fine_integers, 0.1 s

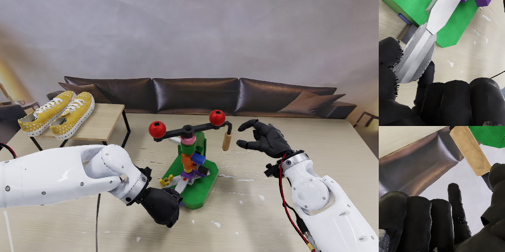R 528 -173 215, 24 96 -17, -97 24 0, 42, tips -51 -118 198, -29 -167 200, -42 -128 96, -29 -131 86, -8 -124 83. L 371 52 80, 41 -3 -91, -41 -90 -16, 34, tips -19 129 202, -12 169 187, -28 134 93, -16 135 89, 2 128 78. Camera 83 -17 686, 72 1 -69, 1 -100 -1
52804,-17257,21475,-11316,14514,9614,4186,-5092,-11804,19833,-2922,-16745,20008,-4222,-12801,9615,-2866,-13123,8631,-805,-12390,8348,37102,5208,8014,-29278,6806,-6372,3385,-1892,12888,20195,-1198,16855,18707,-2823,13373,9297,-1590,13511,8923,219,12784,7773

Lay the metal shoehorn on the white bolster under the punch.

52797,-17244,21457,-11324,14513,9610,4352,-5065,-11820,19829,-2914,-16736,20003,-4224,-12802,9614,-2877,-13133,8623,-807,-12391,8346,37851,4841,8039,-29282,6802,-6395,0,-1894,12902,20192,-1200,16860,18709,-2839,13386,9286,-1599,13520,8915,222,12782,7776
